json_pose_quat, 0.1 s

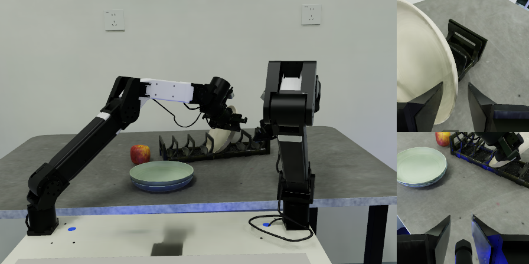R 219 -246 158, 52 58 -62, 74 -67 -1, 25. L 464 -192 118, 61 -49 -62, -61 -79 2, 33. Camera -827 -90 467, 96 2 -27, 1 -100 -3
{"right": {"position": [0.219, -0.246, 0.158], "rotation": [0.178, -0.824, -0.363, -0.396], "gripper": 0.025}, "left": {"position": [0.464, -0.192, 0.118], "rotation": [0.148, 0.854, -0.286, 0.409], "gripper": 0.033}}

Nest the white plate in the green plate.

{"right": {"rotation": [0.179, -0.824, -0.363, -0.396], "gripper": 0.026}, "left": {"position": [0.466, -0.193, 0.126], "rotation": [0.152, 0.849, -0.287, 0.417], "gripper": 0.034}}
